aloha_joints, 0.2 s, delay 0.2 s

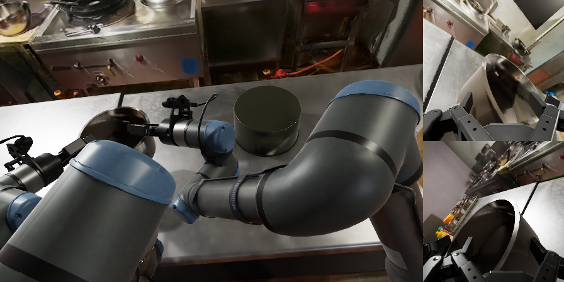R joints -33 -125 -103 29 98 41, 504 309 232, 39 87 -32, 56 -49 -66, 88. L joints -17 -72 -142 -67 21 56, 444 458 237, 88 -34 -34, -3 -74 67, 88. Camera -18 -7 827, 61 12 -78, 7 -99 -10
[-0.295, -1.261, -2.471, -1.178, 0.360, 0.978, 1.00, -0.568, -2.174, -1.790, 0.503, 1.707, 0.713, 1.00]

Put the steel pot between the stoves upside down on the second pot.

[-0.358, -1.298, -2.469, -1.085, 0.369, 0.898, 1.00, -0.574, -2.155, -1.815, 0.498, 1.690, 0.732, 1.00]
